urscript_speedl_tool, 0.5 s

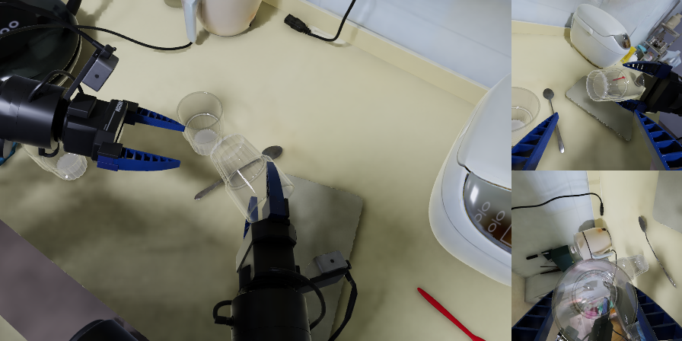R 5 539 242, -3 20 98, -26 94 -20, 80. L -121 529 306, 95 30 -9, 8 -51 -86, 101. Camera 717, 0 89 45, 100 0 0

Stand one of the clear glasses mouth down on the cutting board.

speedl(in_tool([-0.001, 0.002, 0.000, 0.00, 0.00, 0.01]), a=5) # right
rq_move(156) # right
speedl(in_tool([-0.001, 0.020, 0.035, -0.22, 0.13, -1.62]), a=5) # left
rq_move(2) # left
